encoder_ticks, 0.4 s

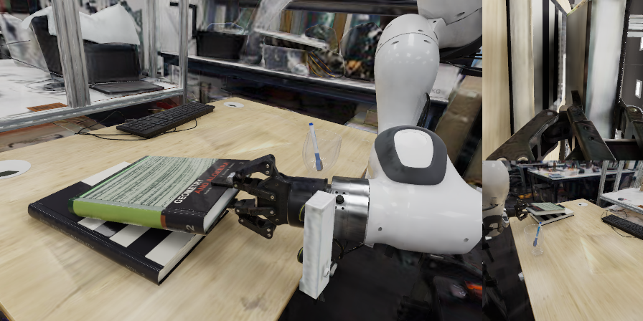R joints -52 81 47 -144 156 94 -151, 512 205 100, 98 13 -17, 17 3 99, 32. Camera 332 553 346, 36 -83 -43, -89 -44 11
1457,2970,2585,405,3825,3113,329,32

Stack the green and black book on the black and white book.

1457,2967,2585,404,3825,3113,329,8
